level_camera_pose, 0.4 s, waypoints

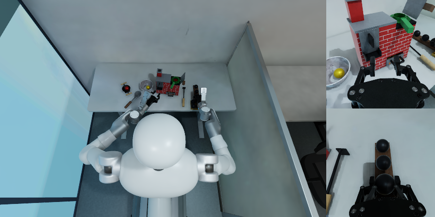R 293 1192 726, -2 50 87, 100 0 2, 39. L -37 1075 676, 55 14 83, 83 0 -55, 33. Camera 1228, 1 89 46, 100 -1 0
R573798432498550587600500502039 L491769419555514583583500445033

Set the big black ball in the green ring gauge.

R573794431498550586600500502022 L489769419554514583583500445034
